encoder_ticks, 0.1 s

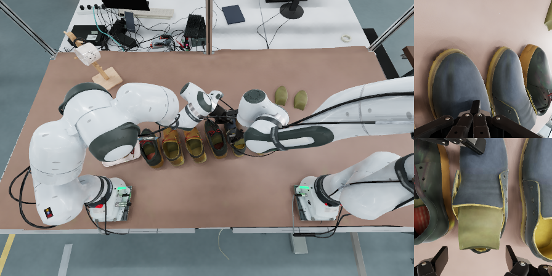R joints 42 2 14 -143 7 140 38, 231 -148 125, -12 -3 -99, 24 -97 1, 80. L joints -63 41 8 -101 -87 146 11, 372 -117 73, -14 -70 -71, 17 -72 67, 0. Camera -48 16 931, 35 1 -94, 0 -100 -1
2529,2065,2205,417,2123,3642,2481,80,1336,2515,2142,904,1063,3704,2172,0

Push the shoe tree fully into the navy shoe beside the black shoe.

2535,2006,2213,364,2113,3667,2503,80,1337,2524,2140,903,1057,3707,2179,0
